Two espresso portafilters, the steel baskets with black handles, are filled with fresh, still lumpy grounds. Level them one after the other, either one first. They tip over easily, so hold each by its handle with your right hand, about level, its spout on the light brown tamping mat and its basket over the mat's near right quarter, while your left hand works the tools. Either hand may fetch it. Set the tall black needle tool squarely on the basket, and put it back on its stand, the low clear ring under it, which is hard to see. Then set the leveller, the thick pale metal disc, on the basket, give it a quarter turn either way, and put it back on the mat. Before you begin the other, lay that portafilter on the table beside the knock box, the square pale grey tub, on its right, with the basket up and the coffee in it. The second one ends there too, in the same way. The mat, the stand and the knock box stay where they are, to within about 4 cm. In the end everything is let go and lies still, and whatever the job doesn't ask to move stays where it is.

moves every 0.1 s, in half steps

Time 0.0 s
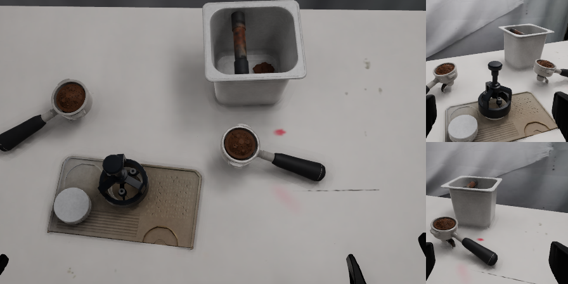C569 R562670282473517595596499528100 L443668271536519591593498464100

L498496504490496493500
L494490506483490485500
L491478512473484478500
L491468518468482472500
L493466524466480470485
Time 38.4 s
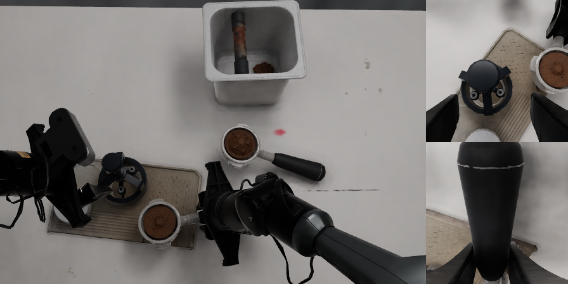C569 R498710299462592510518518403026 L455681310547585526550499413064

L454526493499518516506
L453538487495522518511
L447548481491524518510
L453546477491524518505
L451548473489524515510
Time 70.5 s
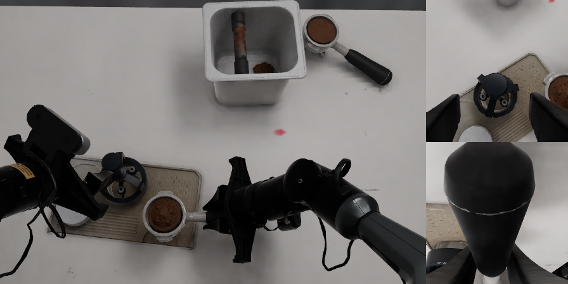C569 R499703296439579496503497400025 L457670311535581548580501440059

R474482497508498506490 L510532509498502502500
R478482499508498506490 L508536504
R484486503506500506490 L506532500494500502500
R488488507504502506490 L504524498
R489490511504502506490 L504518498
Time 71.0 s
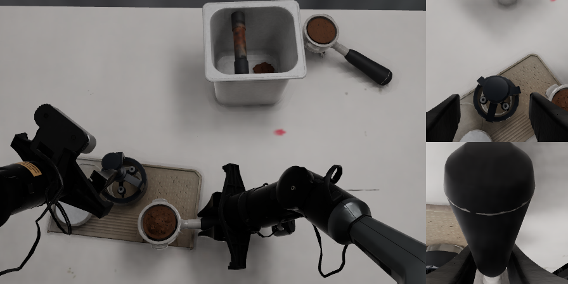C569 R498705294439579495505497400025 L458672312535581547579501439059

R489492511506502506490 L504516498
R489492511506502506490 L504516498
R491486512506502506490 L504516498
R489480511506502506490 L502514498
R489474511506502506490 L500510498
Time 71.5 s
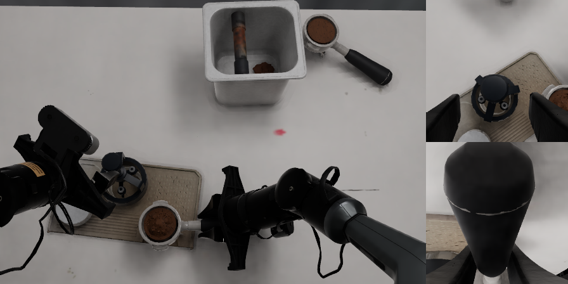C569 R498708294439579495505497400025 L458674312535582546579501439059

R489472511506502506490 L500504498
R491472510504502506490
R491472510504502506490
R491474510504502506490
R491476510504502504490
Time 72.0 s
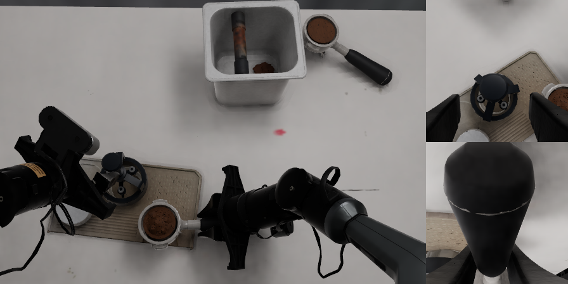C569 R497707295438579496504498400025 L458674311534582546579500439059

R492480508
R494486506
R498492502
hold
hold
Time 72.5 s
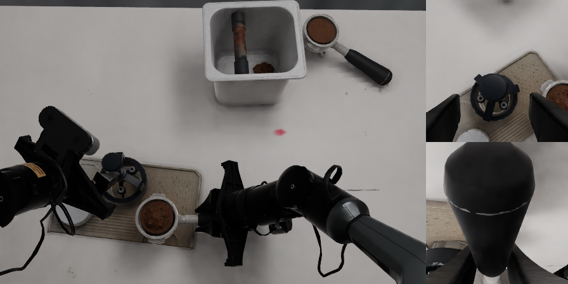C569 R496705296437578498503499400025 L458674311534582546579500439059

hold
R500514496498496502490 L505514512502500498500
R500528494496494502490 L511530523504500498500
R500532496496494502490 L516544527
R502534494494496500490 L519552525
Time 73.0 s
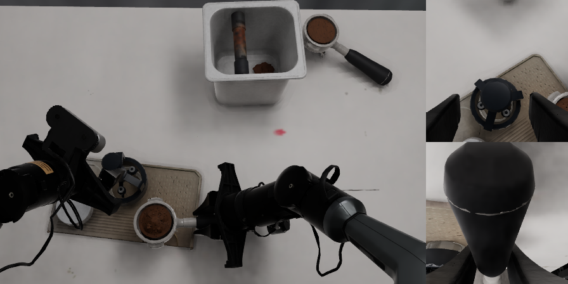C569 R496706295436577495507500400025 L460679314535581547580500440059

R508530496 L517546519
R510524499496500498490 L513538515500502500500
R510520499 L510526509
R510518499494502498490 L506520504498504500500
R510518499494502498490 L504512500498502500460
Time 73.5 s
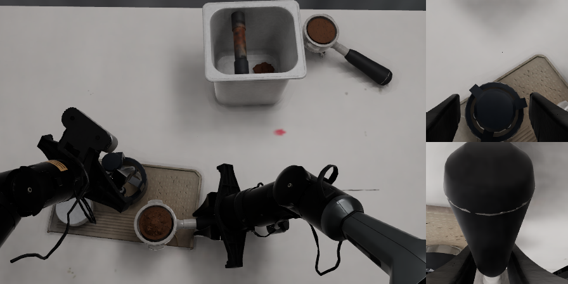C569 R496708295436577494508499400025 L462686316535581546579500439052

R510518499494502498490 L502506500498502500460
R508514496 L502502500500502500460
R504510496 L502502500500502500468
R502506496 L502502500500500500468
R500504496 L500502500500500500468
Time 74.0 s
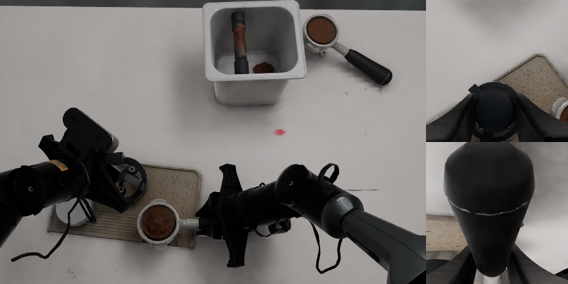C569 R497709296437577494507498400025 L462686316535582546579500439033

R500504496 L502472498
R502504496 L504442496498502498490
R500504496 L504444496
R500504496 L500420498
R500504496 L496398506506498498490
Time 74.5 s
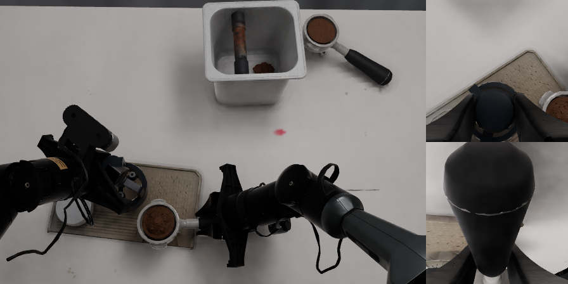C569 R497709296437577494507498400025 L463682314536584541578497438033

R500504496 L494392508508496500490
R500502496 L496386506510494501490
R500502496 L500386504512492499490
R500502496 L504404502512494499490
L523428483510496499490
